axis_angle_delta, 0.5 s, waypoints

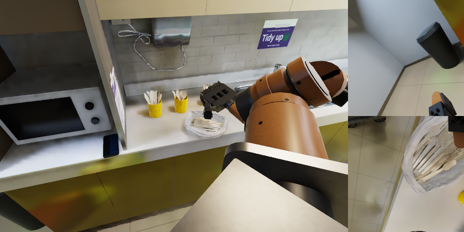R 475 -696 143, 12 -16 -98, -58 79 -20, 27, tips -96 -79 144, -87 -103 145, -64 -120 144, -37 -90 43, -19 -109 35. L 565 510 -243, 86 31 -41, 31 -95 -8, 151, tips -95 46 167, -183 208 116, -160 232 111, -37 91 43, -19 109 34. Base. Head -45 38. Camera 77 -41 686, 56 -55 -61, -70 -71 -1

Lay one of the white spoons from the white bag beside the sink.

right position: 3.3 -4.9 -0.2; rotation: 0.80 0.60 0.00 15.5; gripper: 2.6; thumb: 0.0 0.0 0.0; index: 0.0 0.0 0.0; middle: 0.0 0.0 0.0; ring: 0.0 0.0 0.0; little: 0.0 0.0 0.0
left position: 0.0 0.0 0.0; rotation: -0.31 -0.92 0.25 0.1; thumb: 0.1 0.0 0.0; index: 0.0 0.0 0.0; middle: 0.1 0.0 0.1; ring: 0.0 0.0 0.0; little: 0.0 0.0 0.0
head: 0.1 0.0
